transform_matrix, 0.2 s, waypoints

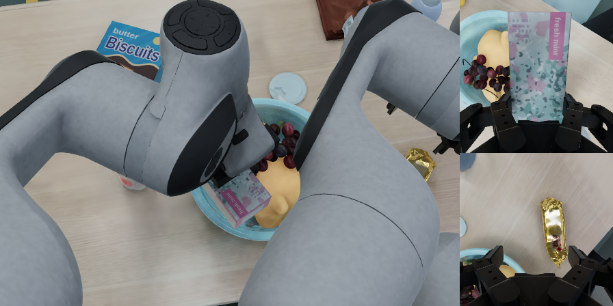R 313 -276 199, 0 0 -100, -79 -61 0, 85. L 279 43 229, 0 0 -100, -52 86 0, 56. Camera 1 45 944, 37 -3 -93, -9 -100 0
right matrix: 0.612 -0.791 0.000 0.313 -0.791 -0.612 0.004 -0.276 -0.003 -0.002 -1.000 0.199; gripper: 0.085
left matrix: -0.855 -0.519 -0.002 0.279 -0.519 0.855 -0.003 0.043 0.003 -0.002 -1.000 0.229; gripper: 0.056

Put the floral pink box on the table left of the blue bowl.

right matrix: 0.612 -0.791 0.000 0.313 -0.791 -0.612 0.005 -0.276 -0.004 -0.003 -1.000 0.199
left matrix: -0.856 -0.516 0.000 0.263 -0.516 0.856 0.001 0.093 0.000 0.001 -1.000 0.276; gripper: 0.017
